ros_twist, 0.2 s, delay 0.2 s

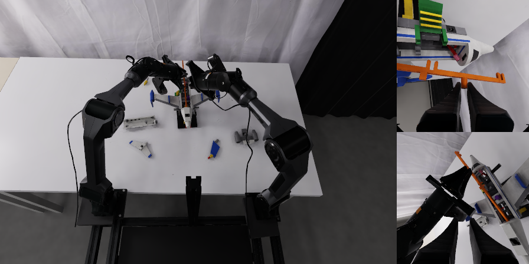R 396 -5 270, 54 56 -63, -33 -55 -77, 16. L 518 32 184, 52 -57 -64, 84 49 23, 8. Camera -191 -29 918, 49 -1 -87, 2 -100 2

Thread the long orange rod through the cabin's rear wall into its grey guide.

right_twist: {linear: {x: 0.000, y: 0.000, z: 0.000}, angular: {x: 0.00, y: 0.00, z: 0.00}}
right_gripper: {position: 0.016}
left_twist: {linear: {x: -0.055, y: -0.007, z: -0.018}, angular: {x: -0.01, y: 0.02, z: 0.00}}
left_gripper: {position: 0.000}
